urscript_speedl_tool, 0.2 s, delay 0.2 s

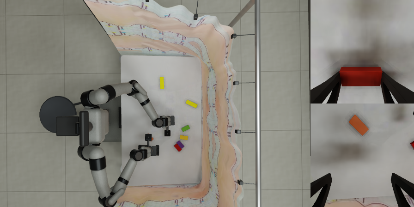R -58 1809 -295, 3 100 0, 100 -3 -1, 89. L 65 1976 -111, -2 100 1, -100 -2 -1, 57. Camera 1991, -1 100 1, 100 1 0

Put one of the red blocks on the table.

speedl(in_tool([0.000, 0.000, 0.000, 0.00, 0.00, 0.00]), a=5) # right
rq_move(3) # right
speedl(in_tool([-0.001, -0.004, 0.001, 0.00, 0.00, 0.00]), a=5) # left
rq_move(207) # left
